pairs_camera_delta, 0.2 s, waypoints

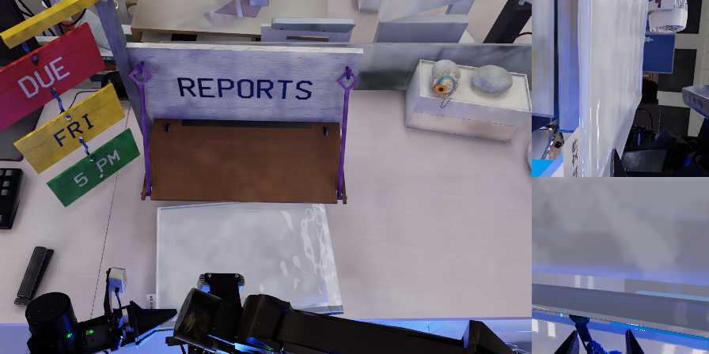R -93 272 754, -35 32 88, 94 7 34, 28. L -165 238 771, 92 -18 34, 20 -54 -82, 10. Camera 899, 3 -50 -87

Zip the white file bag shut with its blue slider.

R: position x=+48 y=-5 z=+8 rotation rx=+0.6 ry=+4.8 rz=-2.7 grip=+1 | L: position x=+0 y=+0 z=+0 rotation rx=+0.0 ry=-0.1 rz=+0.0 grip=-10
